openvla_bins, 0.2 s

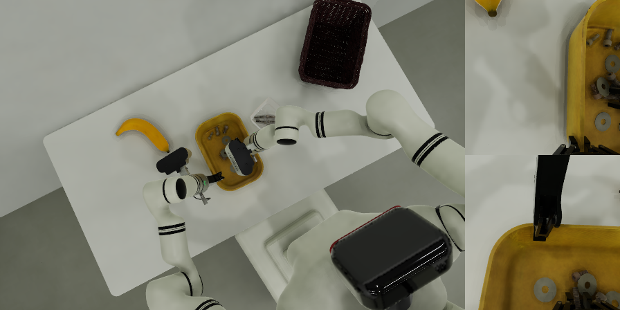R 3 -2 992, -40 20 89, -46 -89 -1, 17. L -52 81 954, 29 1 96, 85 -47 -25, 9. Camera 1007, 0 -10 -99

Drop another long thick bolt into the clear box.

127 129 130 128 128 127 0 128 128 128 128 128 128 21
